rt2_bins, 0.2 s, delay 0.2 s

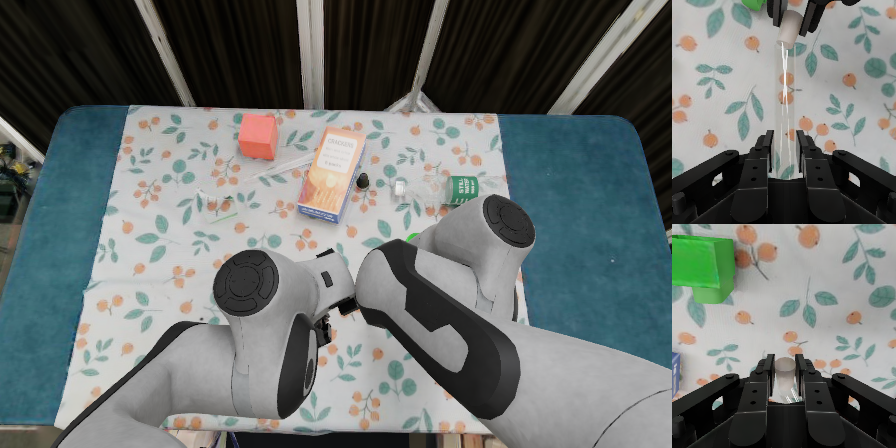R 408 -62 118, -5 30 -95, -99 -15 1, 18. L 359 48 121, 10 -20 -98, -88 -48 0, 19. Camera 234 20 858, 36 2 -93, 9 -100 2

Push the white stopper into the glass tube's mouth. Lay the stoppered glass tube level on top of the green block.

0 128 131 128 128 128 146 254 128 128 128 128 128 128 255
